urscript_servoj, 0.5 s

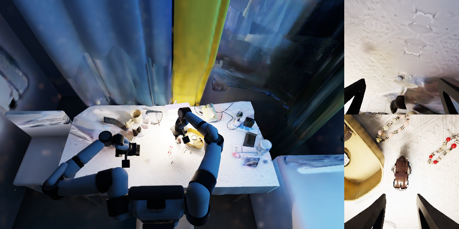R joints -71 20 -75 -61 -75 -68 -22, 468 -108 105, 0 0 -100, -41 91 0, 37. L joints -18 82 -16 -142 -21 -47 -85, 309 192 171, 0 2 -100, -4 100 2, 89. Camera -138 -41 1267, 55 -2 -83, -2 -100 1
servoj([-1.2415, 0.3528, -1.3167, -1.0692, -1.3031, -1.1865, -0.3809]) # right
rq_move(150) # right
servoj([-0.3111, 1.4383, -0.2826, -2.4733, -0.3653, -0.8126, -1.4831]) # left
rq_move(3) # left

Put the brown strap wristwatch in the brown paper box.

servoj([-1.2383, 0.3516, -1.3217, -1.0646, -1.2953, -1.1859, -0.3883]) # right
rq_move(147) # right
servoj([-0.3164, 1.4318, -0.2833, -2.4644, -0.3603, -0.8193, -1.4896]) # left
